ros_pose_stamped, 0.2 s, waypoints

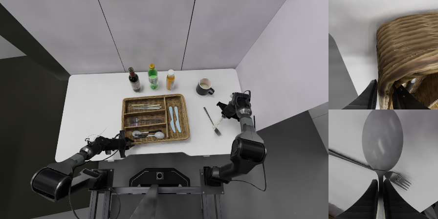R 312 -397 125, -2 -1 -100, -69 -72 2, 6. L 175 140 68, 15 -52 -84, 99 7 13, 17. Camera 29 -39 1012, 35 -1 -94, -2 -100 1
right_pose: {position: {x: 0.3124, y: -0.3967, z: 0.1246}, orientation: {x: 0.929, y: -0.371, z: -0.008, w: 0.007}}
right_gripper: {position: 0.0058}
left_pose: {position: {x: 0.1752, y: 0.1396, z: 0.0676}, orientation: {x: 0.669, y: 0.687, z: -0.142, w: 0.246}}
left_gripper: {position: 0.0169}

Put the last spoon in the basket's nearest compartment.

right_pose: {position: {x: 0.3143, y: -0.3946, z: 0.1287}, orientation: {x: 0.931, y: -0.366, z: -0.006, w: 0.000}}
right_gripper: {position: 0.0000}
left_pose: {position: {x: 0.1753, y: 0.1395, z: 0.0676}, orientation: {x: 0.668, y: 0.688, z: -0.142, w: 0.246}}
left_gripper: {position: 0.0075}
